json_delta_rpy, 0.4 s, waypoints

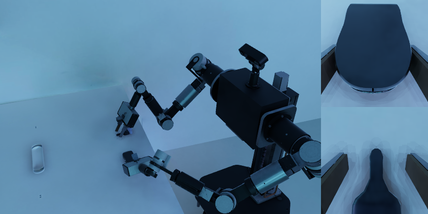R 638 -400 23, 50 2 -86, 4 -100 0, 51. L 661 -144 23, 0 -87 -49, -100 0 1, 56. Base. Camera 1088 1098 1255, -35 -75 -56, -90 43 0

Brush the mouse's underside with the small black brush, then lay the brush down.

{"right": {"position": {"x": 1.4, "y": -0.2, "z": -3.0}, "rotation": {"roll": 0.0, "pitch": -0.1, "yaw": 0.1}, "grip": 0.00}, "left": {"position": {"x": 0.0, "y": 0.0, "z": 0.1}, "grip": 0.67}, "base": {"forward": -0.1, "left": 0.0, "turn_left": 0.0}}
